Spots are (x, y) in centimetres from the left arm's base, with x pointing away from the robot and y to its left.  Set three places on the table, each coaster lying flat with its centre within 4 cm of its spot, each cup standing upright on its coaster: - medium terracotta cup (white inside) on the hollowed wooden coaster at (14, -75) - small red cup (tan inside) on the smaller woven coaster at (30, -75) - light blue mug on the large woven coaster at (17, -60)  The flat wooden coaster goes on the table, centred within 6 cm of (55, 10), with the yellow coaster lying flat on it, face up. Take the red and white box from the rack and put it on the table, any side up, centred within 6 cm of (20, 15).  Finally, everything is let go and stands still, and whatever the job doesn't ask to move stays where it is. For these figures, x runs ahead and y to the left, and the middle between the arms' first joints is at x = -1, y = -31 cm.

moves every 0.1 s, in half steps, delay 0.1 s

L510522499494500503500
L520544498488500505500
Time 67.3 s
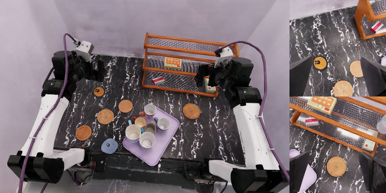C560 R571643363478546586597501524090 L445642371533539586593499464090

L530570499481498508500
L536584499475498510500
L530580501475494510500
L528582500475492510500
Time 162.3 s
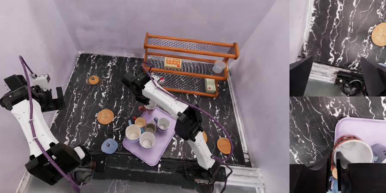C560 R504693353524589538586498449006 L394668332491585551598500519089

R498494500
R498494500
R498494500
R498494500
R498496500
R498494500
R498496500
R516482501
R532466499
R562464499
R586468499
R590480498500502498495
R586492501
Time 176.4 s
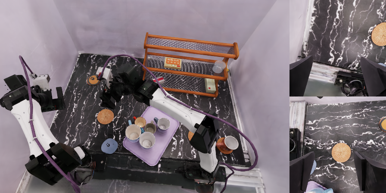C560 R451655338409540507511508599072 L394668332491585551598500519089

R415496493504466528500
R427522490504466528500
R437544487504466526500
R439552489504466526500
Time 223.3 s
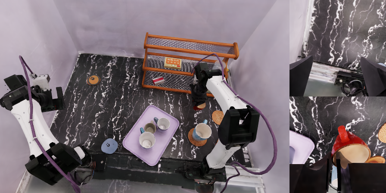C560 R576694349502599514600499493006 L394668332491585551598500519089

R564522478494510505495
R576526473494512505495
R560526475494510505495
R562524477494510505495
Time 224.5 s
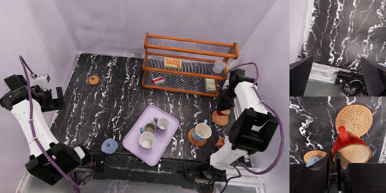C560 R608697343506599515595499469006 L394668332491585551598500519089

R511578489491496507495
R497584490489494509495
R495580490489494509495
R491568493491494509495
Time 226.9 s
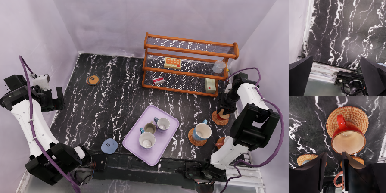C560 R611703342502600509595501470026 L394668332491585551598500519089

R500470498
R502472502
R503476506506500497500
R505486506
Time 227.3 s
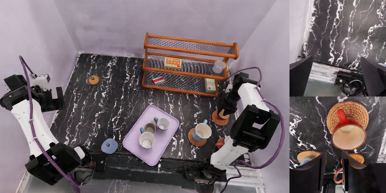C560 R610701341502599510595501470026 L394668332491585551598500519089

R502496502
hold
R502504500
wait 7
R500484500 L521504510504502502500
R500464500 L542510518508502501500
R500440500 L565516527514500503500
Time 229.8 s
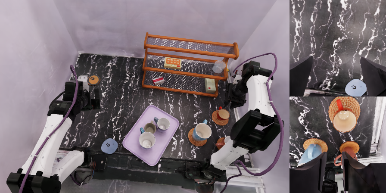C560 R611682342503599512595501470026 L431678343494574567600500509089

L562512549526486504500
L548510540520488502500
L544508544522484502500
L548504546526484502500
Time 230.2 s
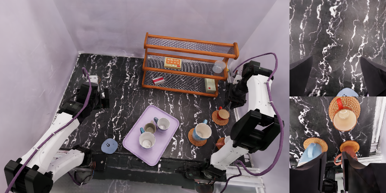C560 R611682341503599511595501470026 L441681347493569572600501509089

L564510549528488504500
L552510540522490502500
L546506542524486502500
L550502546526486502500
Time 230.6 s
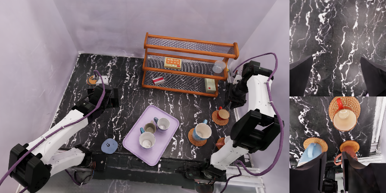C560 R611682341503599511595501470026 L451684351493564576600502508089

L564506549528488502500
L554504540524490502500
L552500542526488500500
L554496546528488498500
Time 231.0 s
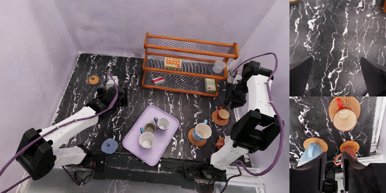C560 R611682341503599511595501470026 L461687356491559580600503508089

L572500548530490499500
L558494541524490498500
L560484545528490496500
L567472550532490493500
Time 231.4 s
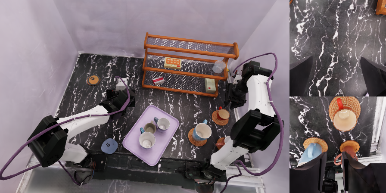C560 R611682341503599511595501470026 L470693359490555583599506508089

L583474555534490493500
L568480544528492496500
L566480544528490494500
L566478546530490493500
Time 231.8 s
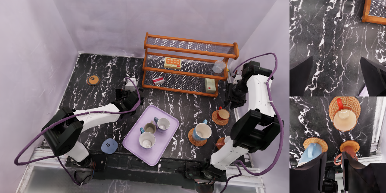C560 R611682341503599511595501470026 L481695363490548587600506508089

L581480551532490493500
L566482540528492496500
L564484539528492496500
L566478540528492496500
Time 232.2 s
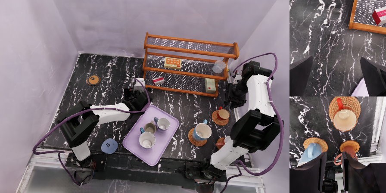C560 R611682341503599511595501470026 L492698368491541591600504508089

L582480547530492497500
L565482537526494498500
L563486535524494500500
L561486537526494500500
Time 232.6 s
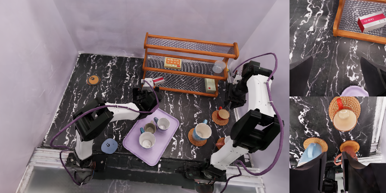C560 R611682341503599511595501470026 L502699373491534594600503508089

L578484545528494498500
L563488533524494498500
L559492535524494500500
L558490543526494500500
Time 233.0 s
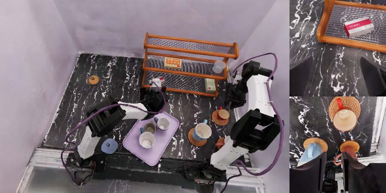C560 R611682341503599511595501470026 L513702378492526596600504507089

L569492556530494499500
L552494542524494500500
L538496541518494500500
L528488542514494497500
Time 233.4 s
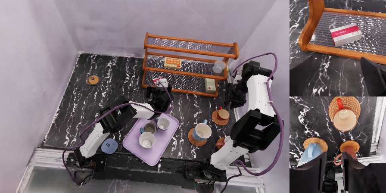C560 R611682341503599511595501470026 L522706385492518598600505507089

L530484548512494495500
L522494544510494495500
L511502535506494499500
L501504534504494500500
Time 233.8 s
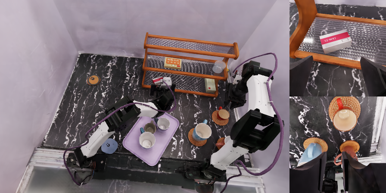C560 R611682341503599511595501470026 L527706390493514599600502507089

L499500532504494500500
L501498530
L500500528
L502504524
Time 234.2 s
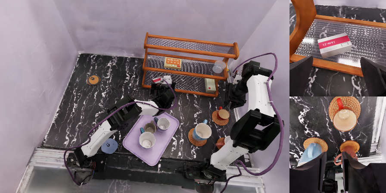C560 R611682341503599511595501470026 L527707393491513599600502509089

L502506524
L500504522
L500500518
L497498512
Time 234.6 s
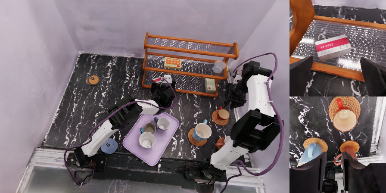C560 R611682341503599511595501470026 L528708396491513599600502509089

L499496510
L499496508
L499496508
L499496506
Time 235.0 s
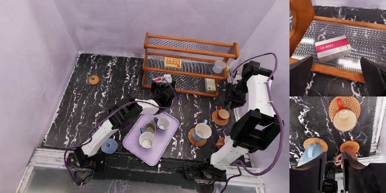C560 R611682341503599511595501470026 L528708396491513599600502509089

L496500504
hold
hold
hold
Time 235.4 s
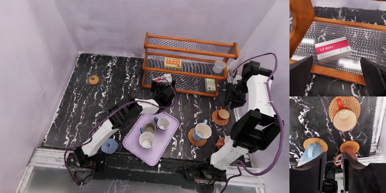C560 R611682341503599511595501470026 L528708397491513599600502509089

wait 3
L499502512
L500508526
L500508524
L496514524
L496518518
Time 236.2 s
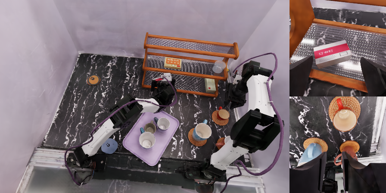C560 R611682341503599511595501470026 L528709400489512599599502511089

L502514518
L504514518
L503508512
L503506512
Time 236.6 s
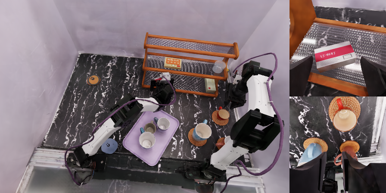C560 R611682341503599511595501470026 L526711403488512598599503512089

L503504512500506498500
L503506514500506498500
L503506514500506498500
L505504510
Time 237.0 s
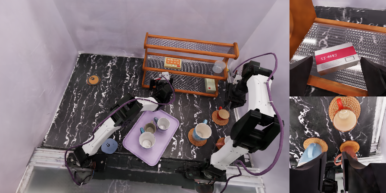C560 R611682341503599511595501470026 L525712404488513598599503512089

L508500505
L510498501502506498500
L512496501502506498500
L510496499
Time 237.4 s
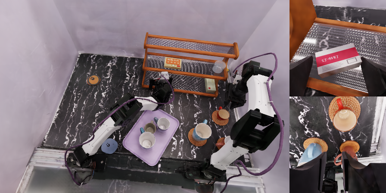C560 R611682341503599511595501470026 L525713405488513598599503511089

L508500499
L506502499
L504502498
L502504498
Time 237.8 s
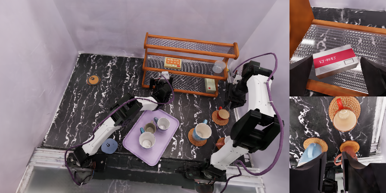C560 R611682341503599511595501470026 L526712406490512599600502509089

hold
L500504498
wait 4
L498500498500498500490
L498500498500498500490
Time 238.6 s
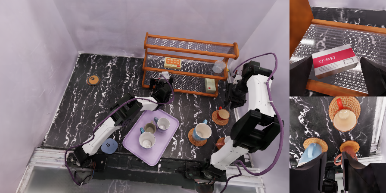C560 R611682341503599511595501470026 L526712406491512599600502509089

L498500498500498500493
hold
hold
hold
L498500500500498500488
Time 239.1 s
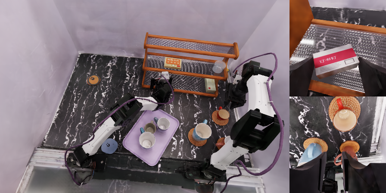C560 R611682341503599511595501470026 L526712406491512599600502509080

L498502500500498500488
L498500500500500500491
L498500500500500500493
L498500500500500500493
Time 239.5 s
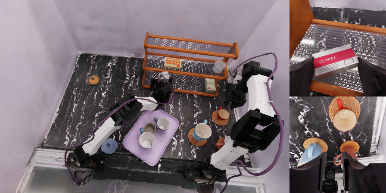C560 R611682341503599511595501470026 L526712405490512599600502509076

L498502500500500500493
L500488496
L499474494
L500468474
L497462460
L494460456
L500460454
L502458456502498498504
L502458458
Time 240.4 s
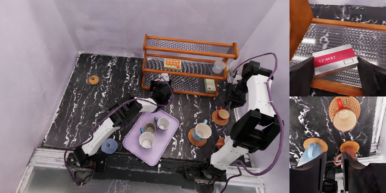C560 R611682341503599511595501470026 L525712401491514599600504509075

L503456460
L503456464
L503454466
L501454468504498496500
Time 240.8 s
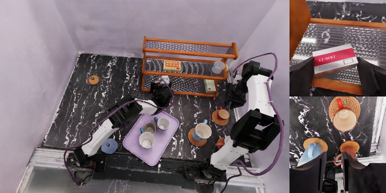C560 R611682341503599511595501470026 L524712397490514599599505509074

L501454468504498496500
L502454472504498496500
L502454478504498496500
L503456484505498494500
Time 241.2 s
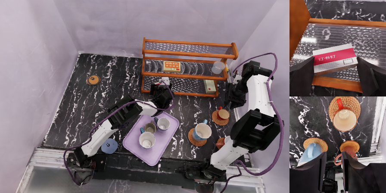C560 R611682341503599511595501470026 L524712394490514598599505509073

L503456486503498494500
L501458488504498496500
L503458488504498496500
L503460488
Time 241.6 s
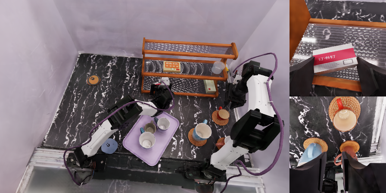C560 R611682341503599511595501470026 L524711393490514598599504510073

L503468494
L500484502
L495500508
L495510506
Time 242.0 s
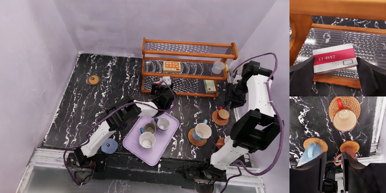C560 R611682341503599511595501470026 L526705391490512599599502510073

L496512504
L498510504
L498510504
L500510504
L500508504
L500508504
L502508502
L502508502
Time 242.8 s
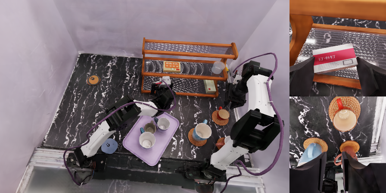C560 R611682341503599511595501470026 L525705392490512599599502510073

L502508500
L502506500
L502506500
L502506500
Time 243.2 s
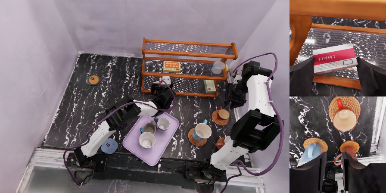C560 R611682341503599511595501470026 L525705392490513599600502510073

L500506500
L500506500
L502506500
hold
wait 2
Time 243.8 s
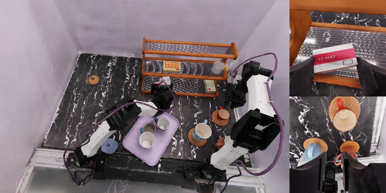C560 R611682341503599511595501470026 L525707392490513599599503510073

L502492500
L502492500
L498470498
L494446497502502498500
L463428485500494498500
L433408472500486496500
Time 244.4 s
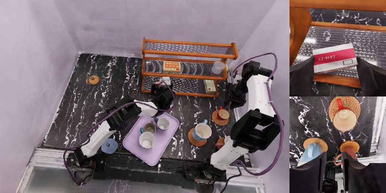C560 R611682341503599511595501470026 L525707391490514599599504510073

L408412462500478496500
L398426463501472494500
L390456461502468496500
L409484470500472500500
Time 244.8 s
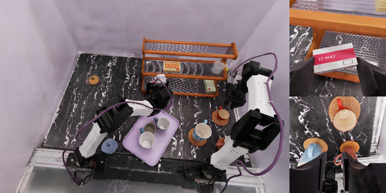C560 R611682341503599511595501470026 L516696387484514598599501516073

L407494466498474502500
L405488464500474500500
L392482457500472500500
L411470468504474498500
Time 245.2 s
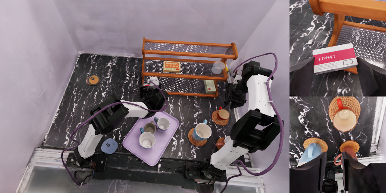C560 R611682341503599511595501470026 L504699382475517595597504525073

L411470468504474498500
L407480464502474500500
L390490455500474502500
L405488464500478504500
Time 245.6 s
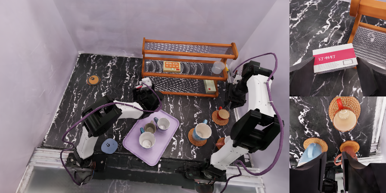C560 R611682341503599511595501470026 L494698378467518593594501533073

L404484462502474502500
L404484462502472502500
L392490453502468502500
L402490458501472506500
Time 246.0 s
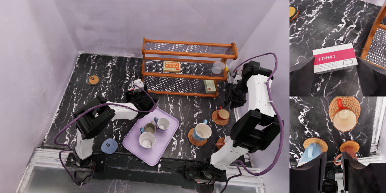C560 R611682341503599511595501470026 L482698373458520589590500543073

L398492457501468506500
L396492453501466506500
L383494446501462508500
L400484456503468508500
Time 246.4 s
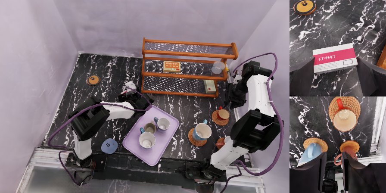C560 R611682341503599511595501470026 L472700369449523583585500552073

L402474458505470508500
L402468460507470507500
L394466457508468505500
L411464466509474507500
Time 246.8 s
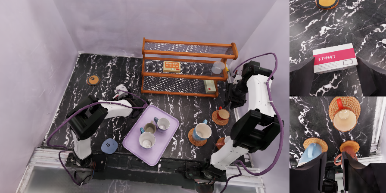C560 R611682341503599511595501470026 L458703363436526573575500566073

L410466462507474509500
L408468458505476510500
L396474453503474512500
L408474460501478512500
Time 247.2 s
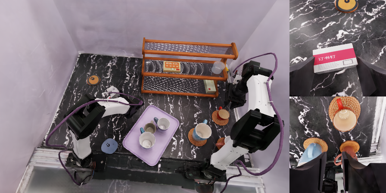C560 R611682341503599511595501470026 L447702359428526564565496576073

L406478454499480512500
L405482450497480512500
L395486443495478510500
L414486453495482510500
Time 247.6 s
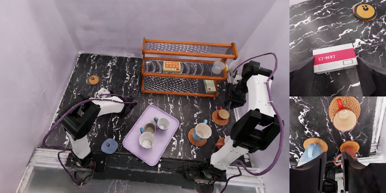C560 R611682341503599511595501470026 L437702356421526556557496582073

L416488453493482511500
L415492451493482509500
L403496444491480509500
L418494453493484509500
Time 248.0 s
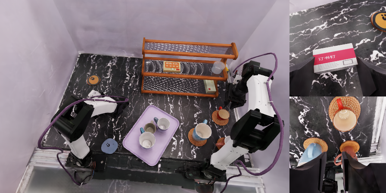C560 R611682341503599511595501470026 L423702349415526545546496589073

L424496458493484507500
L426500458491484507500
L411504451489480507500
L426500456491484507500
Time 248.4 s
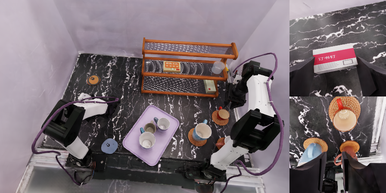C560 R611682341503599511595501470026 L413703345411527537537496593073

L430504460490482505500
L430512462490480505500
L420520455488476503500
L422538453488482505500
